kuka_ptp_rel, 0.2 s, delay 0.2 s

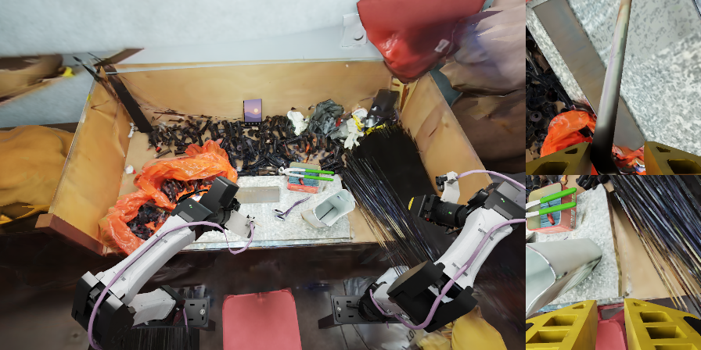R joints -49 78 78 -81 -41 -32, 239 -406 239, 56 34 -75, -9 -88 -47, 15. L joints -36 74 60 -47 -4 85, 262 117 163, 42 -23 -88, -76 44 -48, 29. Camera -88 29 972, 51 -1 -86, -2 -100 0

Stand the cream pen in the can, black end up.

R: GRIP(16.0)
L: PTP_REL {A1 -5.31, A2 0.31, A3 1.81, A4 0.04, A5 -6.84, A6 2.15}
L: GRIP(0.0)
